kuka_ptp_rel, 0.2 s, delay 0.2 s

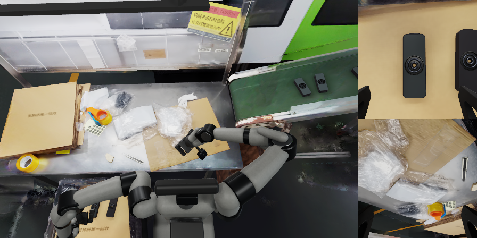R joints -86 51 -92 -128 -82 -36 -25, 316 -4 288, 30 34 -89, -75 66 0, 89. L joints 28 101 -58 -79 86 -51 -24, 30 559 20, 53 -4 -85, -8 -100 0, 89. Camera -130 16 1290, 51 0 -86, -2 -100 -1

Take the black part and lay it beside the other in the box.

END
